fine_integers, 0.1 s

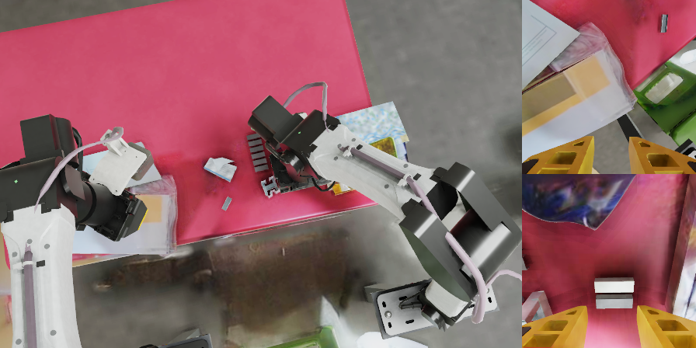R 271 -75 21, -1 0 -100, 0 -100 0, 32. L 260 211 154, -1 -26 -97, -64 -74 20, 21. Camera 111 36 959, 19 -5 -98, -23 -97 0
27125,-7541,2123,31368,59,-152,3237,26024,21134,15374,27158,-9914,1159,2135

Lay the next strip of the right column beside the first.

27153,-7756,1602,31379,82,-193,3138,26016,21127,15367,27156,-9917,1154,2206
